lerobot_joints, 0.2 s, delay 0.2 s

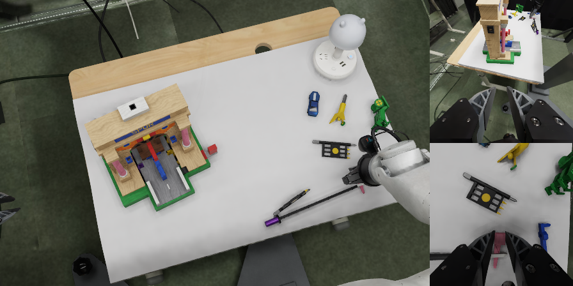R joints -79 -19 34 -74 71 27 4, 299 -476 36, 26 3 -97, 12 -99 1, 19. L joints 61 -19 -44 -78 -26 -1 -65, 389 327 222, 15 -61 -78, -97 -24 0, 21. Camera 83 -37 1230, 31 -8 -95, -26 -96 0
{"right_j1.pos": -78.7, "right_j2.pos": -19.1, "right_j3.pos": 34.1, "right_j4.pos": -73.9, "right_j5.pos": 71.1, "right_j6.pos": 26.9, "right_j7.pos": 4.4, "right_grip.pos": 24, "left_j1.pos": 60.9, "left_j2.pos": -19.1, "left_j3.pos": -44.1, "left_j4.pos": -77.6, "left_j5.pos": -26.5, "left_j6.pos": -0.8, "left_j7.pos": -65.1, "left_grip.pos": 27}

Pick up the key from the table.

{"right_j1.pos": -75.9, "right_j2.pos": -21.5, "right_j3.pos": 34.2, "right_j4.pos": -71.3, "right_j5.pos": 69.3, "right_j6.pos": 29.2, "right_j7.pos": 5.4, "right_grip.pos": 0, "left_j1.pos": 60.9, "left_j2.pos": -19.1, "left_j3.pos": -44.1, "left_j4.pos": -77.6, "left_j5.pos": -26.5, "left_j6.pos": -0.8, "left_j7.pos": -65.1, "left_grip.pos": 28}
